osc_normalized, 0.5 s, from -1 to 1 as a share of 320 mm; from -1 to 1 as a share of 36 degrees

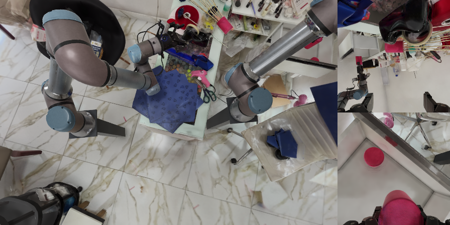R 396 -998 38, -6 11 -99, -32 94 13, 56. L 386 -169 226, 41 -90 -16, 91 38 16, 81. Camera -165 -27 1014, 18 -1 -98, -9 -100 -1

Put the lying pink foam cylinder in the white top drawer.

[-0.041, -0.175, -0.223, -0.087, -0.057, 0.096, 0.63, 0.000, 0.000, 0.000, 0.000, 0.000, 0.000, -0.83]
